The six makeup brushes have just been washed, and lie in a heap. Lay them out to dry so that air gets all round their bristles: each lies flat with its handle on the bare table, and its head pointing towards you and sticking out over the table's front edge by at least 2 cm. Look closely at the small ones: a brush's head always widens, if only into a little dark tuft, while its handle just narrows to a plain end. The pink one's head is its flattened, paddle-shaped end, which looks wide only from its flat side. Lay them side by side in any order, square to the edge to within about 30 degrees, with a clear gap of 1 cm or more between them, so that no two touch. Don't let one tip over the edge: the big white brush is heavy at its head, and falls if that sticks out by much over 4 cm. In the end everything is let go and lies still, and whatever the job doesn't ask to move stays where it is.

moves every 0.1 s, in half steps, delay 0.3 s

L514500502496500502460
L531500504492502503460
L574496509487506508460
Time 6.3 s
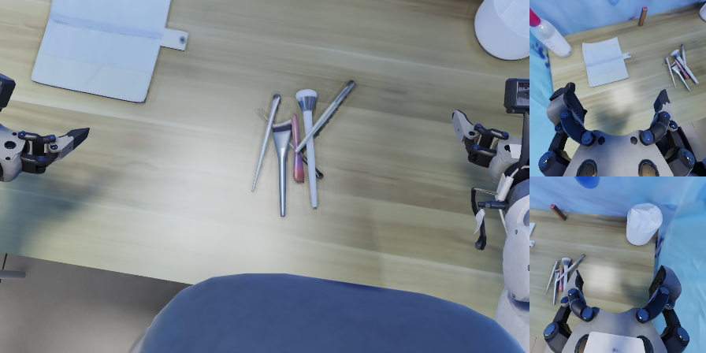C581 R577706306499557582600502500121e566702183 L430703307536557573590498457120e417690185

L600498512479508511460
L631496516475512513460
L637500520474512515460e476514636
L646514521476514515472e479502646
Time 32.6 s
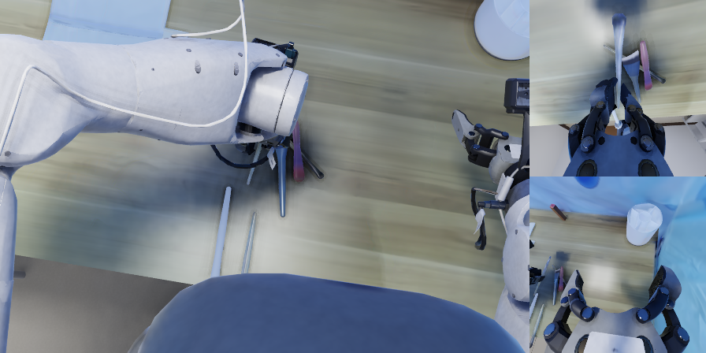C581 R577706306499557582600502500121e566702183 L498748304501600501596499471005e444628284

L495500493500518500497
L486500482500540502497
L479500472498558502497
L474500465498572502497
L470500467500578502497
L469500463500578504497e500480498
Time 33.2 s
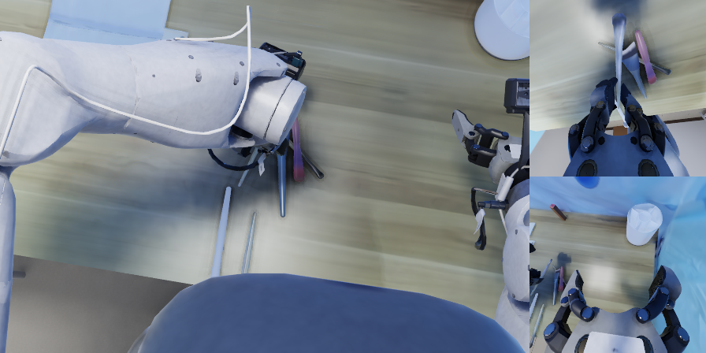C581 R577706306499557582600502500121e566702183 L497747301501600500588499452005e444626284

L469502463500578504497e498484498
L473502461498578502497
L471500463500578504497
L471500463500578504497
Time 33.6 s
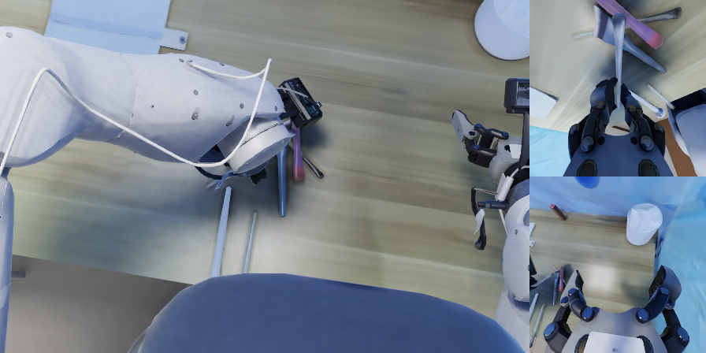C581 R577706306499557582600502500121e566702183 L492747293500600500549500413005e446620283

L471500463500578504497e504482498
L469500463500578504497e500486498
L471500459498578502497
L471500461498578502497
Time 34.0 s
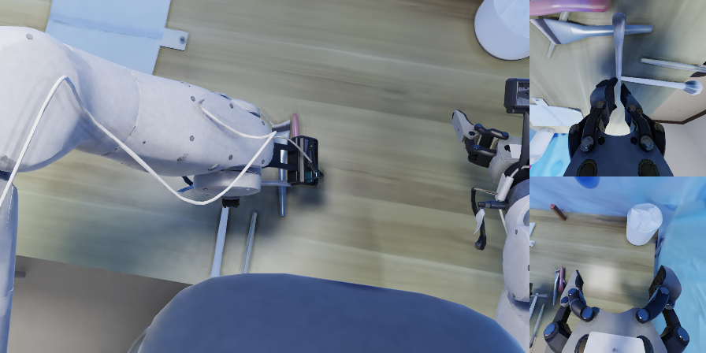C581 R577706306499557582600502500121e566702183 L487747285498600500493500400005e448615282

L471500461500578504497
L469500461502580504497
L469500459500580504497e509490495
L467502462500578504497e504494498
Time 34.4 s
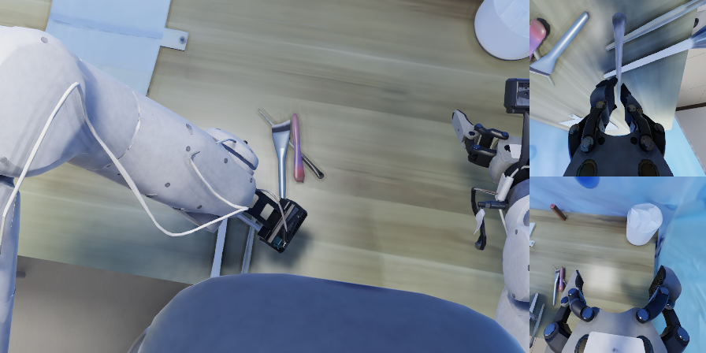C581 R577706306499557582600502500121e566702183 L483747278498600501446500416005e450612281

L471502461500576502497
L471502459500574502497
L471502463500572502497
L475512473500554502497
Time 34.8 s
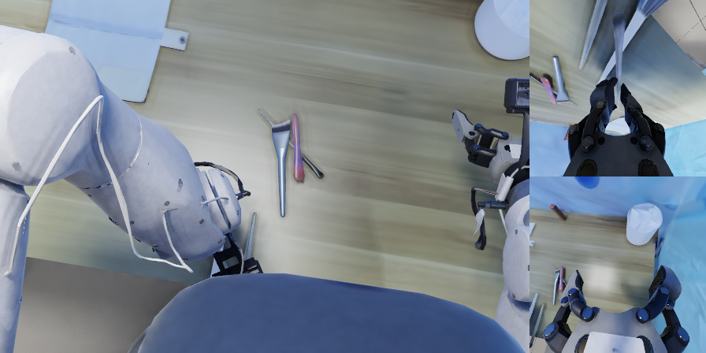C581 R577706306499557582600502500121e566702183 L477747270499600505406500466005e454609280

L480522482500538502497e508524503
L489538489500518502497e494542513
L493548493
L498538498
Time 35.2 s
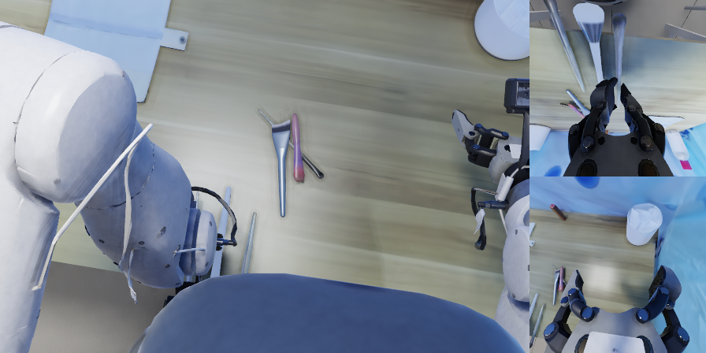C581 R577706306499557582600502500121e566702183 L472748264501600506400501507005e460607278

L496526500
L500512500500502500514
L498506500500502502513
L500502500500502502510e492504503
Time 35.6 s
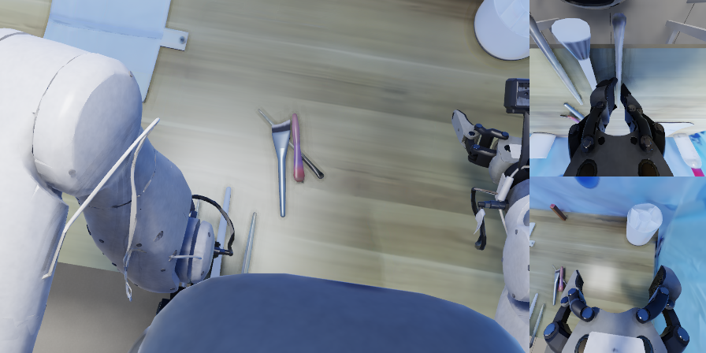C581 R577706306499557582600502500121e566702183 L471756263501600505401500514005e459616280

Le490504503
hold
hold
hold
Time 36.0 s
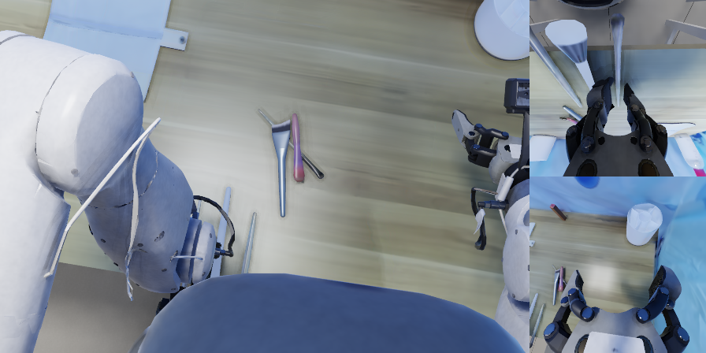C581 R577706306499557582600502500121e566702183 L471757263500600506401499516016e459617280

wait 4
L498492500
L500484500
L504466503
L507454505
L527462523500496498506
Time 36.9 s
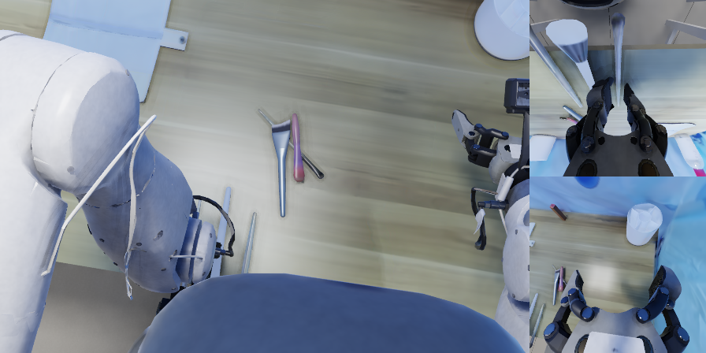C581 R577706306499557582600502500121e566702183 L471756263500600506401499516016e459616280

L547476537498492498506e492478497
L574488562498490498500
L592494574496488498500
L602496580498488498500
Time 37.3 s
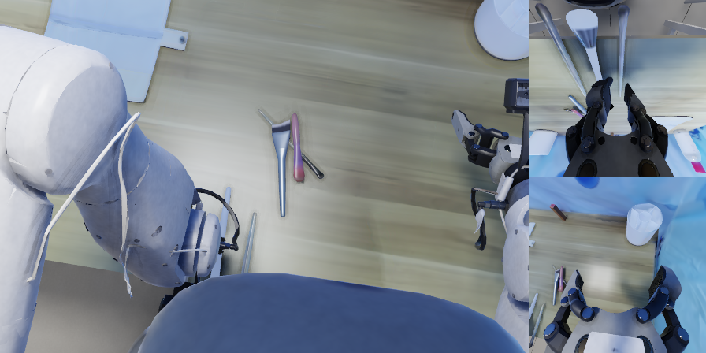C581 R577706306499557582600502500121e566702183 L472750264500600505401499515018e458610279

L602498578498488498500
L591502570498490498500e513540505
L582502563498490498500e507546505
L557512537496492497500
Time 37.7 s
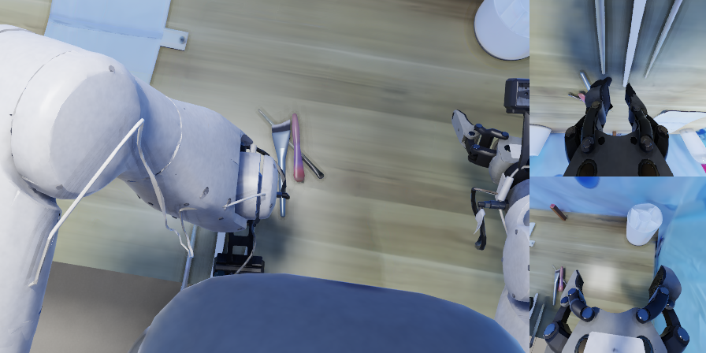C581 R577706306499557582600502500121e566702183 L490748279499600501400499505021e460611279

L537518522
L513518505
L504514502
L500508500e489514505
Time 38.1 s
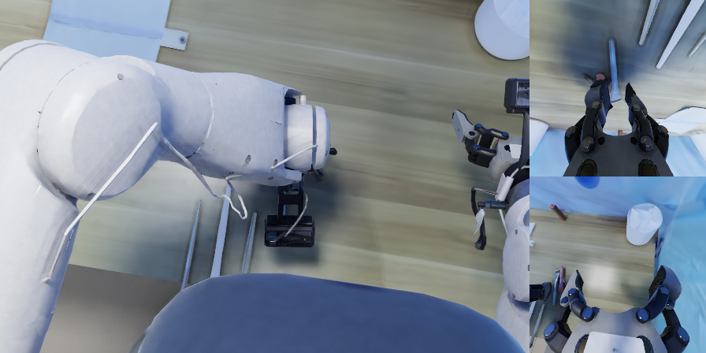C581 R577706306499557582600502500121e566702183 L504749290500600500400500500021e463618279

Le489510505
hold
hold
hold
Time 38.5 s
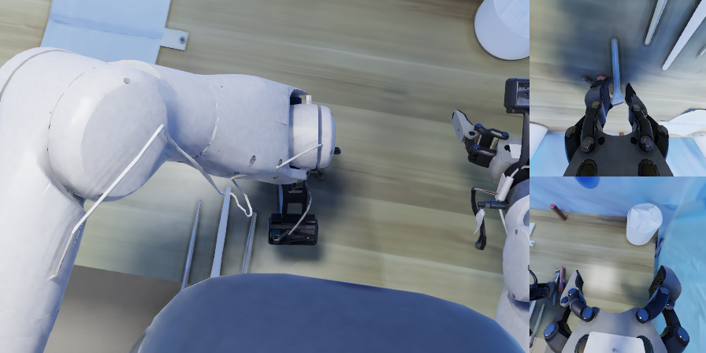C581 R577706306499557582600502500121e566702183 L505752290499600499400499500021e463622279

hold
L500504498500498500500
L500508498
L500520496
L500528498
L500526498e492530503
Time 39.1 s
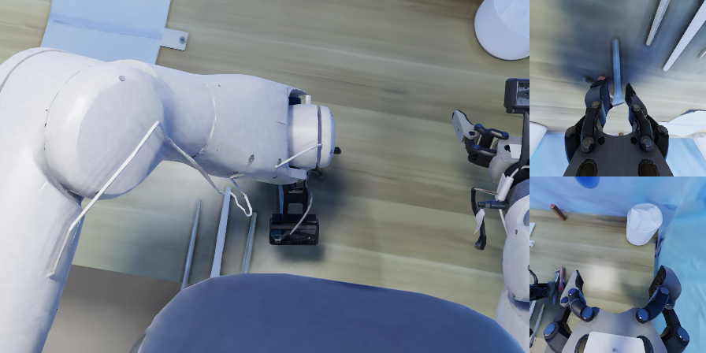C581 R577706306499557582600502500121e566702183 L505752290500600499400500499021e463623279

L500518498e489526505
L500508498500498500479
L500502498500498500479
L500500498500498500489
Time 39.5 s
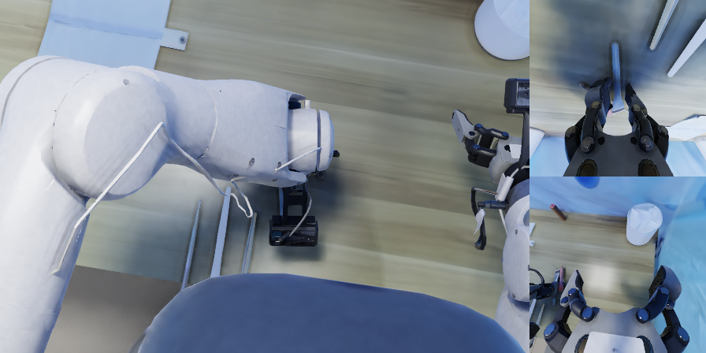C581 R577706306499557582600502500121e566702183 L505757290500600499400500499021e463627280

L500500498498500500491
L500500496498500500491
L498500498500500500491
L498492498
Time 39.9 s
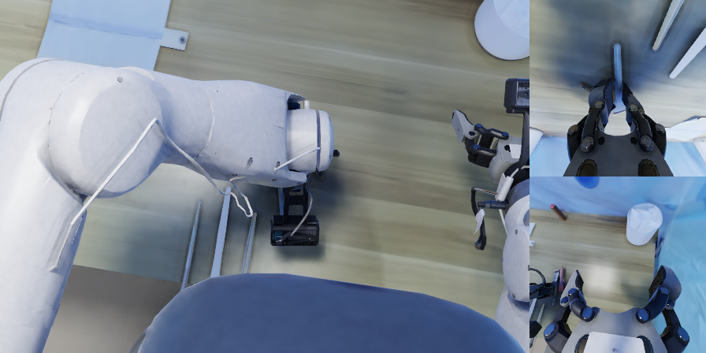C581 R577706306499557582600502500121e566702183 L505757290500600499400500498010e462628280

L500482496
L502462502
L502448504
L502456504
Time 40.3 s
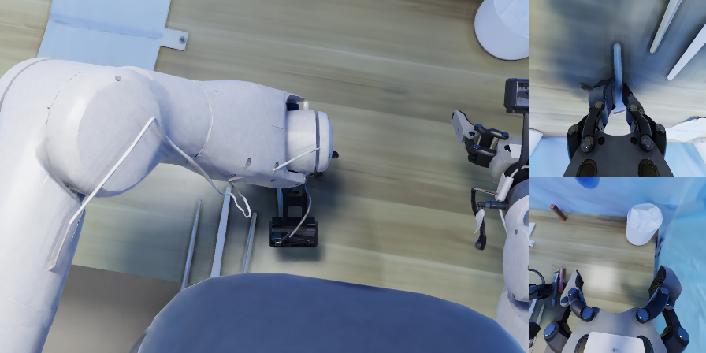C581 R577706306499557582600502500121e566702183 L505757290500600499400500498010e461628280

L500468502
L500484500
L500492502
hold
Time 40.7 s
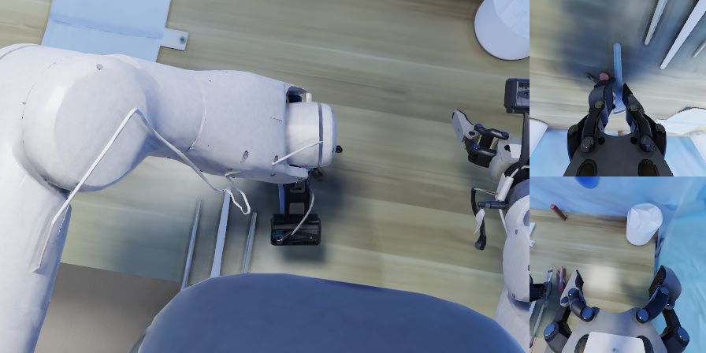C581 R577706306499557582600502500121e566702183 L505749290500600499400500498010e460621280

hold
L496498497500492500491
L491498495500482500491
L478500487498462500491
L469500480496444500491
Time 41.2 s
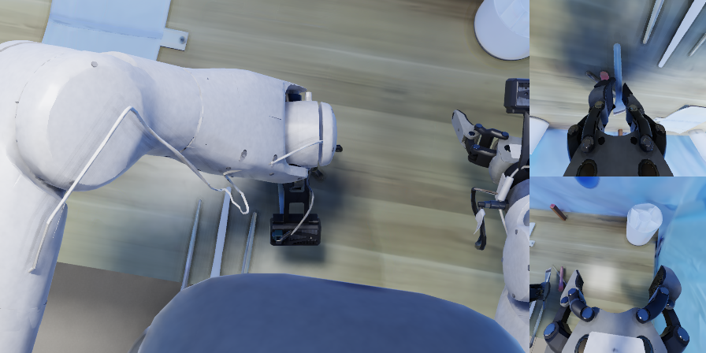C581 R577706306499557582600502500121e566702183 L505747290500600499400500497010e459620281

L460502471496432500491
L458502469496426500491
L456502467494424501491
L456500469496424498491e427520509
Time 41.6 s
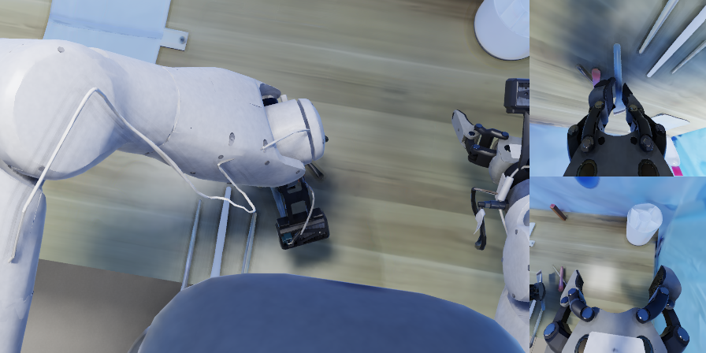C581 R577706306499557582600502500121e566702183 L501747288500600499406499465010e452621282

L456500469498424498491e418524506
L457502465496422497491
L458500467494424497491
L456500467496424498491
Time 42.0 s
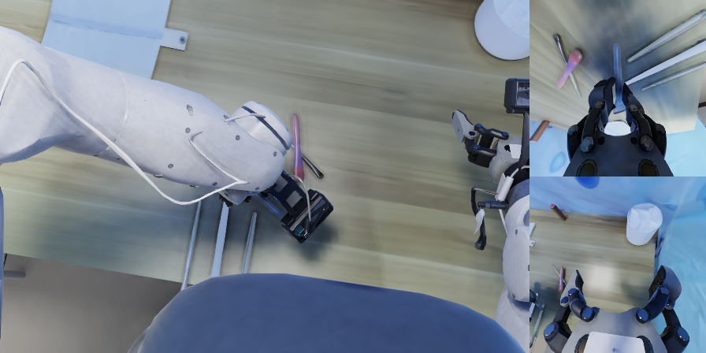C581 R577706306499557582600502500121e566702183 L494747284501600498433499425010e442622284

L456500469498424498491
L457500465496424497492e411538479
L456500467496424497492e406544471
L457502465495422495492
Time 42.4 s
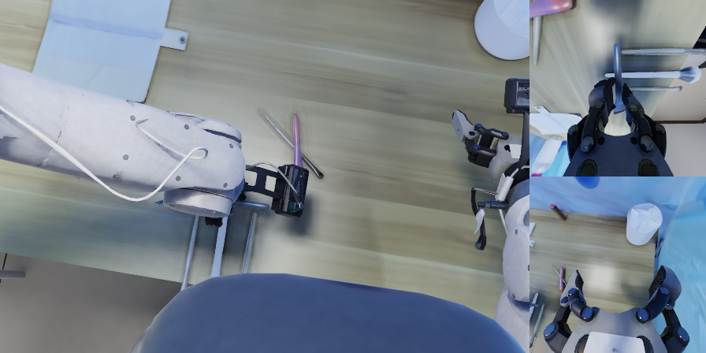C581 R577706306499557582600502500121e566702183 L484747278505600498492498400010e425627283

L460502467498424496492
L458500467500424496492
L460500467500424496491e419546443
L457500465498424496492e417550433
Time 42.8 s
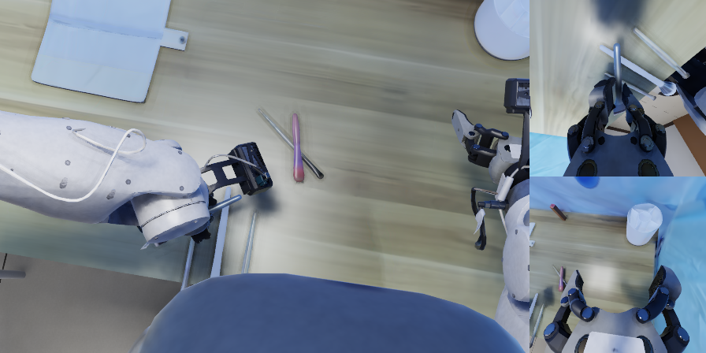C581 R577706306499557582600502500121e566702183 L476747274507600500540497408010e410633278

L462502466497426494492
L462504468500430496492
L471514475500448498492
L481524480500466498492
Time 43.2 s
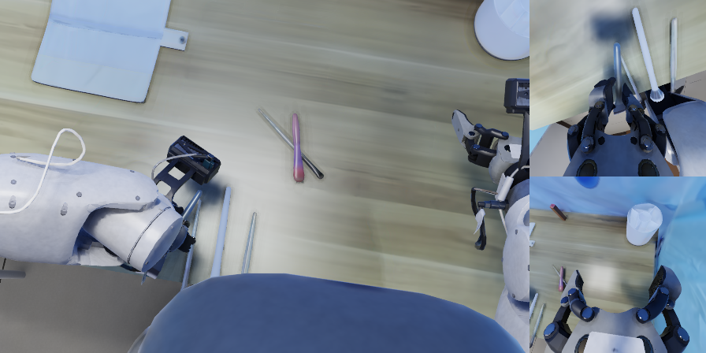C581 R577706306499557582600502500121e566702183 L466747269508600506586496450010e394641267

L487536494500486500492
L494544499
L496538498
L498526498
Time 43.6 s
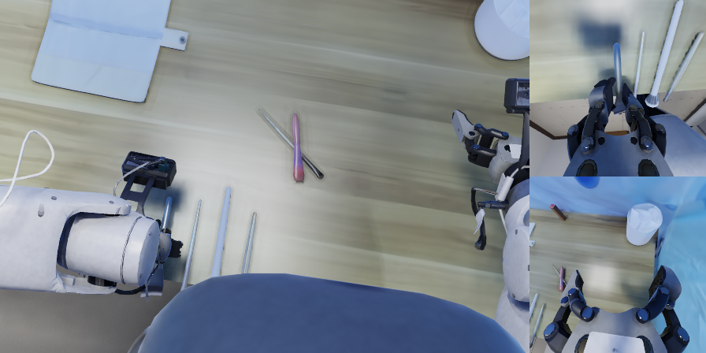C581 R577706306499557582600502500121e566702183 L461750265508599508598494481010e388645260

L500512498500500502514
L500504500500500502513e509496509
L500502500500500500510e507494509
hold
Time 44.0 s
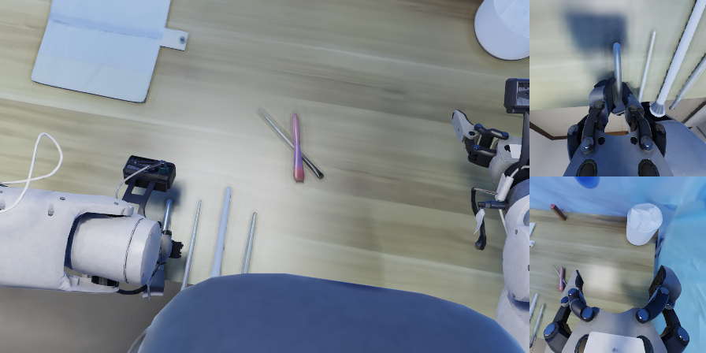C581 R577706306499557582600502500121e566702183 L460756265508599508598494482010e389648261

hold
hold
hold
hold
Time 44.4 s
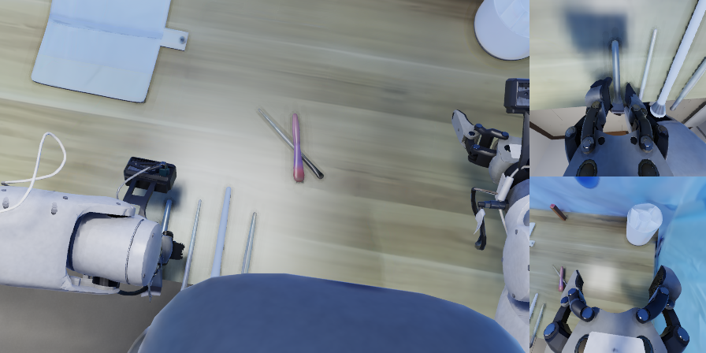C581 R577706306499557582600502500121e566702183 L460756265508599508598494482021e390647262

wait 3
L500490500
L500480500
L504464502500504500500
L506454503500508500500
L520464516500528500500
L529480527500546500500e551444556
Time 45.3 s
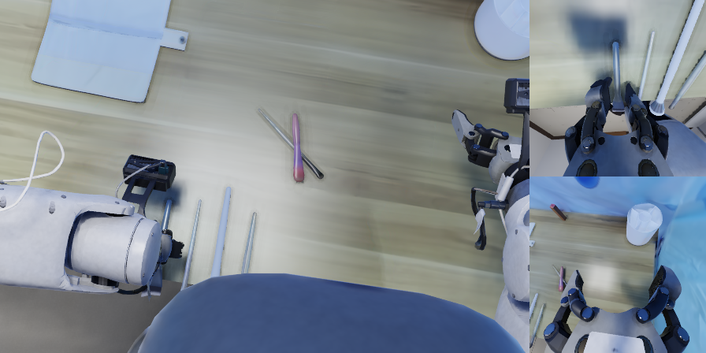C581 R577706306499557582600502500121e566702183 L460754265507599508598494481021e390645263

L542492543502566502500e581438573
L543496553503578506500
L545498555503580506500
L547498555502580504500
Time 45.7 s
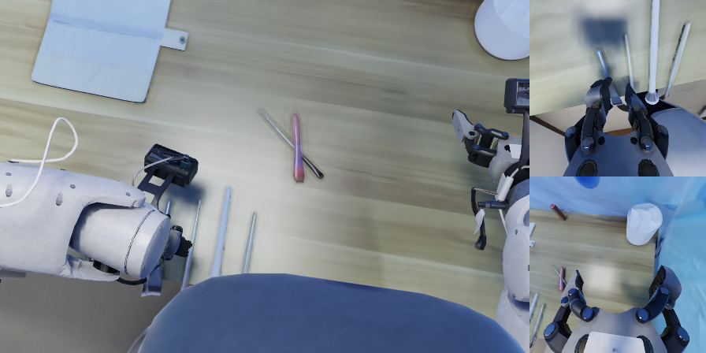C581 R577706306499557582600502500121e566702183 L466748267510599504590493458021e396637269

L547500555502578504500
L547500555505578505500e571488522
L547500553505578505500e564496514
L552500548502578502500
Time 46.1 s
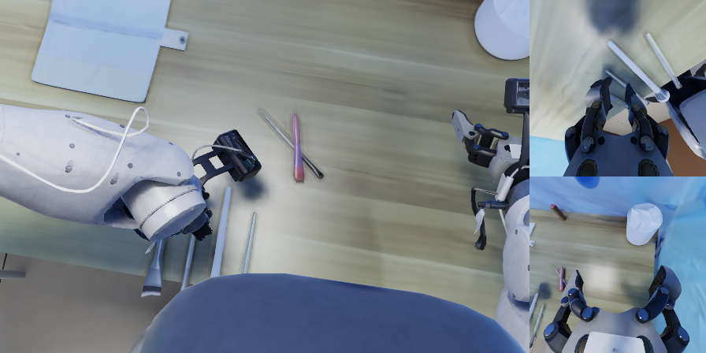C581 R577706306499557582600502500121e566702183 L476748276509600499552494415021e414628280

L552500550502578502500
L551498554504578503500
L553498552506578503500
L552500550506578501500e550518500
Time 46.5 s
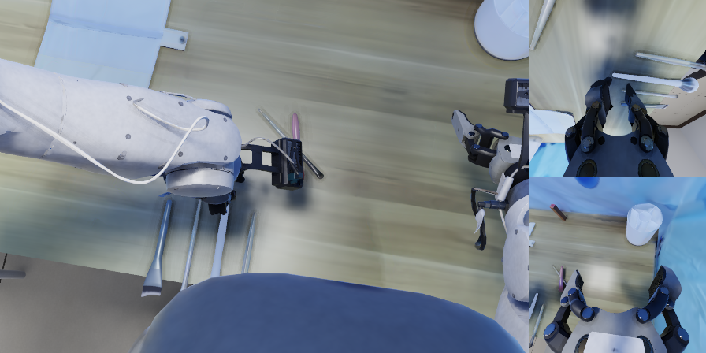C581 R577706306499557582600502500121e566702183 L486748285506600495496495400021e429626283

L550500550504578502500e542526497
L554502546502576500500
L558502545502576500500
L554502546504576500500
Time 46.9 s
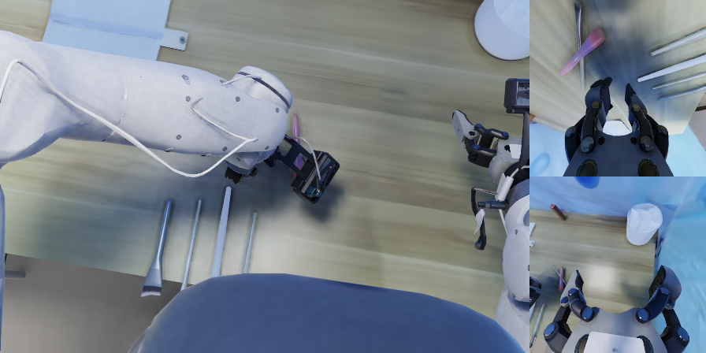C581 R577706306499557582600502500121e566702183 L495748293501600496447498415021e441626284

L549510542504572500500
L541516537502568502500
L527518527502546502500
L515514520502528502500
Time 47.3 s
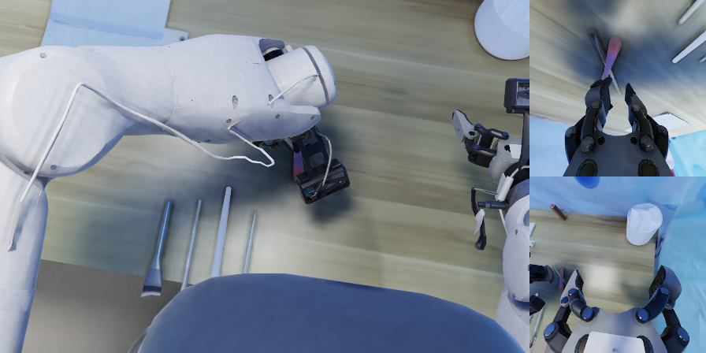C581 R577706306499557582600502500121e566702183 L507748303500600498407500464021e453630282

L505510507500512500500
L500504502
hold
hold
